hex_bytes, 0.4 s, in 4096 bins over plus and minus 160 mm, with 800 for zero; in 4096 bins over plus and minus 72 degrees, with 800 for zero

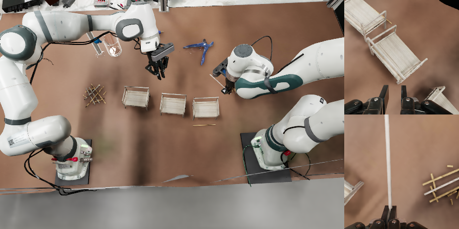R 311 1026 503, 10 99 -1, 74 -7 67, 4. L -55 944 549, 21 85 -48, -74 -18 -65, 20. Camera 1145, 0 94 34, 100 0 0

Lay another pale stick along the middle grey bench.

9404FB6F97D3800801FFF800800800800800800C50
